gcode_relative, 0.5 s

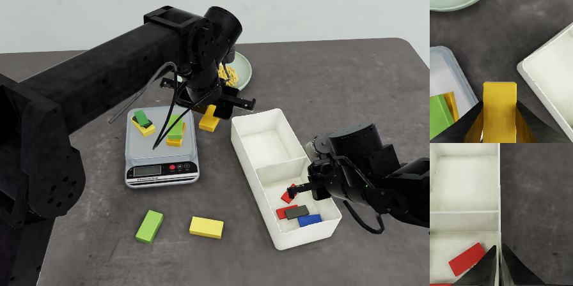R 301 -196 60, 67 12 -74, 18 -98 0, 5. L 429 -15 116, 34 -17 -92, -46 -89 -1, 28. Camera -73 29 609, 65 -6 -76, -10 -100 0

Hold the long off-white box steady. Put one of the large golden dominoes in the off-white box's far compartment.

T1 G91 G1 X0.0 Y0.0 Z0.0 A0.0 B0.0 C0.0 S0.0
T2 G91 G1 X-27.9 Y-84.8 Z-17.8 A-2.1 B-1.6 C-38.2 S0.0
